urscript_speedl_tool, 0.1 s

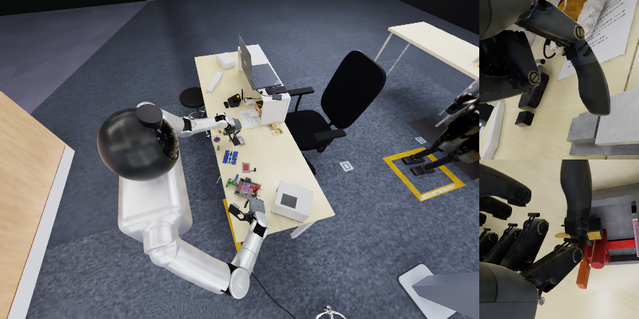R 34 1010 334, -34 94 2, 6 0 100, 35, tips 22 90 50, 6 150 132, -22 87 78, -43 102 82, -63 120 75. L -48 1002 895, -38 90 24, -85 -23 -47, 62, tips 20 -57 57, 17 -157 142, -18 -101 59, -38 -117 63, -56 -130 67. Camera 1081, 0 83 56, 100 0 0

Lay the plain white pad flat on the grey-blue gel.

speedl(in_tool([0.000, 0.000, 0.000, 0.00, 0.00, 0.00]), a=5) # right
rq_move(156) # right
set_thumb([0.000, 0.000, 0.000]) # right
set_index([0.000, 0.000, 0.000]) # right
set_middle([0.000, 0.000, 0.000]) # right
set_ring([0.000, 0.000, 0.000]) # right
set_little([0.000, 0.000, 0.000]) # right
speedl(in_tool([-0.011, -0.005, 0.006, 0.00, 0.00, 0.00]), a=5) # left
rq_move(82) # left
set_thumb([0.000, 0.000, 0.000]) # left
set_index([0.000, 0.000, 0.000]) # left
set_middle([0.000, 0.000, 0.000]) # left
set_ring([0.000, 0.000, 0.000]) # left
set_little([0.000, 0.000, 0.000]) # left
